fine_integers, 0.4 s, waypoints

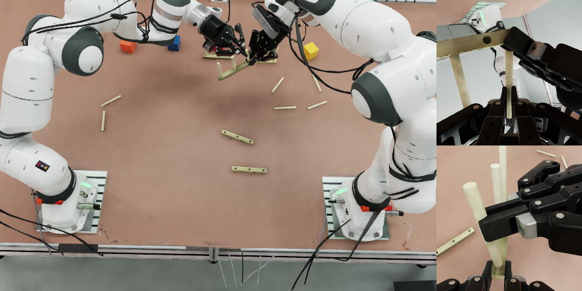R 427 -118 243, -30 54 -78, 87 49 0, 17. L 412 -92 303, -64 -76 -6, 70 -62 35, 8. Camera -315 0 1169, 40 -1 -91, 2 -100 2
42702,-11832,24298,-12818,-21792,-4428,1710,41150,-9237,30300,17856,4651,-14199,777

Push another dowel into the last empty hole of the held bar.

42702,-11832,24299,-12782,-21870,-4438,12,41243,-9324,29428,17858,4718,-14239,0
